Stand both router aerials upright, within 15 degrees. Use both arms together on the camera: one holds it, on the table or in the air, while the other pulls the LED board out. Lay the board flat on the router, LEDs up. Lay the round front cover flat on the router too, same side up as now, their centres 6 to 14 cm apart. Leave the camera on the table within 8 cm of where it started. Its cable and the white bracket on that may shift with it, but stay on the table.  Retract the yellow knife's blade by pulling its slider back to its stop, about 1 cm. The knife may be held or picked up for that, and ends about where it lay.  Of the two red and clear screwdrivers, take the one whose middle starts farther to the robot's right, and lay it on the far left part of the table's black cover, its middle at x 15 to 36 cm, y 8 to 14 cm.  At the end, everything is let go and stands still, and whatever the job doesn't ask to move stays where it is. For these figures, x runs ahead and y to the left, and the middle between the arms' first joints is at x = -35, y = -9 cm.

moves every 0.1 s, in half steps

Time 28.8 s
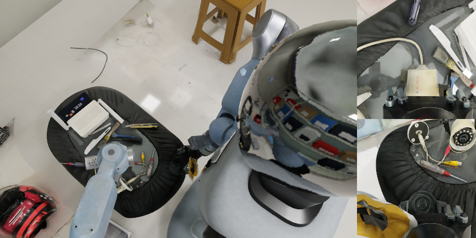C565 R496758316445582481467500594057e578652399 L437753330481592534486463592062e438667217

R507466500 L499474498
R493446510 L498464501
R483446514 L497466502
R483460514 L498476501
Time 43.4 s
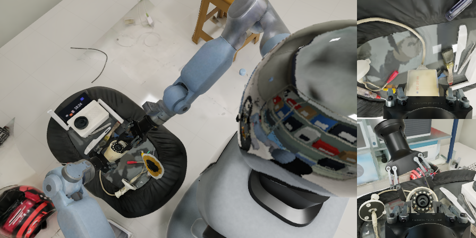C565 R442735330427557463454499589043e556638402 L438744330526578557433473569062e468696213

R505496504 L503496505
R505496504 L502498503
R505498504
R504500502
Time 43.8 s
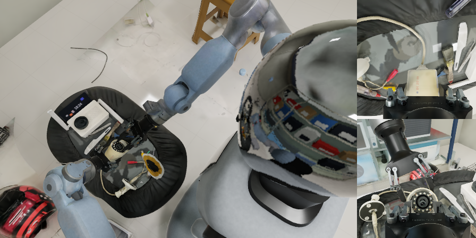C565 R443734331427557463454499589043e557637402 L438743330527578557433473569062e468696213

hold
R501502502499498498479
R501504502499498498479
R501504502499498498486
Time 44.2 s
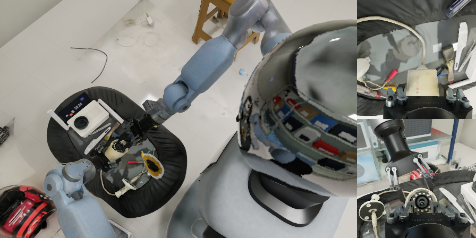C565 R443734331427557462453500589032e557637402 L439743330527578557433473569062e468696213

R502504499497498500490
R502502499499500498490
R502502499499500498491
R508492501
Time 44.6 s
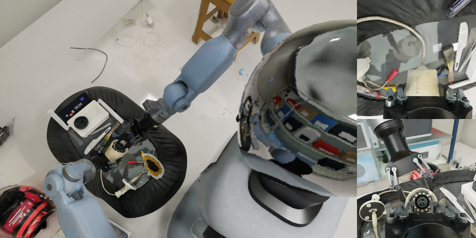C565 R443734331427557461453500588032e558637402 L439744330527578557433473569062e468696213

R513484505
R519470509 L496500498
R521462509 L495502496
R519454513 L500504497
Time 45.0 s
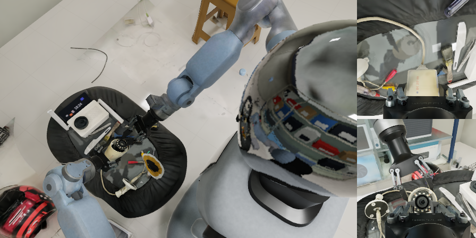C565 R447730333428557461453501588032e562634403 L438743331527578557433472569062e468696213

R521456512 L500504497
R510472507e531494502
R501486502e516504501
R497494500
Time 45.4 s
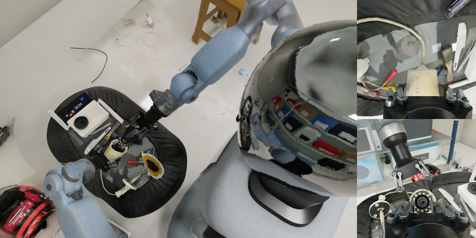C565 R450725334428557461453501588032e568631404 L438743330526578557433472569062e468696213

R497496502
R497496502
R497496502
R497496502
R497498502
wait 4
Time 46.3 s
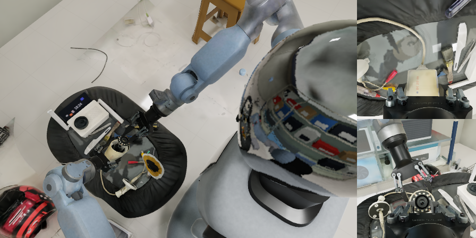C565 R449725334428557461453501588032e568631404 L438743330527578557433473569062e468696213

L500502500497506512490
L499506498491512526490
R484500526504504492490 L502500506493514525490
R471502553507506483490 L503496508495512521490
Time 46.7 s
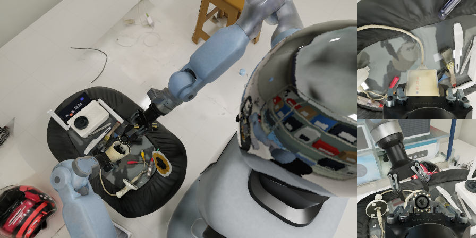C565 R449726336429559462454502589032e568631404 L438745329520584551441468574062e467696213

R459494566509508481490 L501498504495510521490
R471496543507506490490 L502496506498506511490e476482490
R470504537506506488490e479502498 L500496507498506511490e470478489
R465516547506506481490e465504496 L493500500494510519490
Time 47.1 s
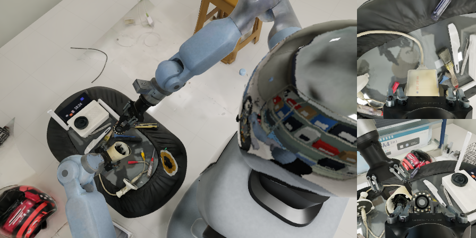C565 R442726347436570469459503591032e562628404 L437746329512588546450465579062e462692212

R450510558509508481490 L501500504495512521490
R469506539506506488490 L502496506498506511490
R464508533505506489490 L502496506498506511490e475480496
R460526541507508483490 L498498504496508518490e468474496
